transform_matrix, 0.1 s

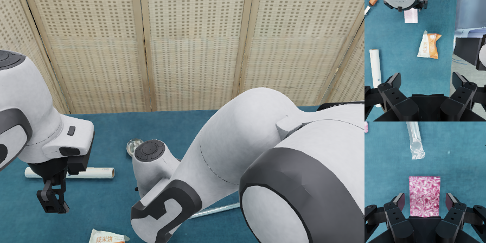R 399 86 31, 1 -1 -100, -100 -6 -1, 68. L 326 260 305, 0 1 -100, -100 -7 0, 85. Camera 17 1 835, 70 3 -71, 3 -100 -1
right matrix: 0.064 -0.998 0.006 0.399 -0.998 -0.064 -0.008 0.086 0.008 -0.005 -1.000 0.031; gripper: 0.068
left matrix: 0.073 -0.997 0.001 0.326 -0.997 -0.073 0.006 0.260 -0.005 -0.002 -1.000 0.305; gripper: 0.085

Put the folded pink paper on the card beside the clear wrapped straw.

right matrix: 0.063 -0.998 0.008 0.401 -0.998 -0.063 -0.008 0.089 0.009 -0.007 -1.000 0.026
left matrix: 0.073 -0.997 0.000 0.326 -0.997 -0.073 0.005 0.259 -0.005 -0.001 -1.000 0.305
